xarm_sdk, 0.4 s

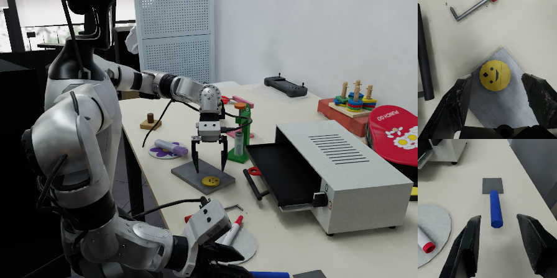R 189 -352 69, 90 -7 -43, -7 -100 1, 39. L 260 -4 52, -16 -45 -88, -94 33 0, 55. Camera -17 -776 510, 30 85 -42, 94 -33 0
right.set_servo_cartesian([189.4, -351.7, 69.5, 179.0, -64.4, -3.2])
right.set_gripper_position(402)
left.set_servo_cartesian([259.6, -3.6, 52.2, 179.8, -28.6, -109.1])
left.set_gripper_position(566)

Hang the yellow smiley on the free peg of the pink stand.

right.set_servo_cartesian([189.5, -351.8, 69.5, 178.9, -64.4, -3.1])
right.set_gripper_position(413)
left.set_servo_cartesian([260.5, -5.1, 34.0, 180.4, -27.8, -109.2])
left.set_gripper_position(577)
